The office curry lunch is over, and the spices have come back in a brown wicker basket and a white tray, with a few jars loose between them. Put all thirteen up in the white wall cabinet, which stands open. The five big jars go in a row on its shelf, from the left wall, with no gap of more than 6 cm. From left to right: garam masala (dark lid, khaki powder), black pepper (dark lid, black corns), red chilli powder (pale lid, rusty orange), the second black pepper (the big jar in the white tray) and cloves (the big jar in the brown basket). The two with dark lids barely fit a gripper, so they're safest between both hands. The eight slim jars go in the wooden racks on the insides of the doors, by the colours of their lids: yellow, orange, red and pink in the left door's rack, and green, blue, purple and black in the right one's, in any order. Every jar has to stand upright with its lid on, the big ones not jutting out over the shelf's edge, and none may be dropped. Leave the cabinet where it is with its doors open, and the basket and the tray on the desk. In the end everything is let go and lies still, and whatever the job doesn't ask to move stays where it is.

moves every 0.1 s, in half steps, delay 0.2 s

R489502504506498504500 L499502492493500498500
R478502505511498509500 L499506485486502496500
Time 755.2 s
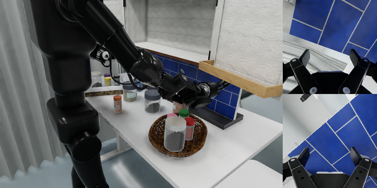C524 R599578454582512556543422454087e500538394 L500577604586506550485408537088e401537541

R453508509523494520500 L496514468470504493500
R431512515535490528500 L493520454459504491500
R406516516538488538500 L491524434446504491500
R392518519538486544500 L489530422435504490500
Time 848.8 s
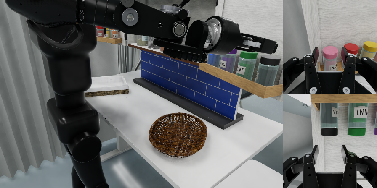C524 R575517368592520532533500406053e457491339 L415520604582513556444500583055e352464529

hold
hold
hold
hold
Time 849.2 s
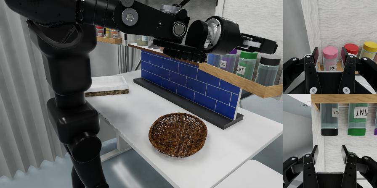C524 R575517368592520532533500406053e457491339 L415520604582513556444500583055e352464528

hold
hold
hold
hold
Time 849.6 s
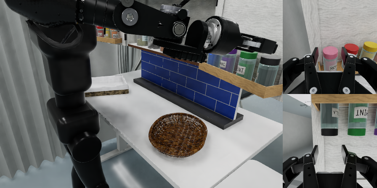C524 R575517368592520532533500406053e457491339 L415520604582513556444500583055e352464528

done
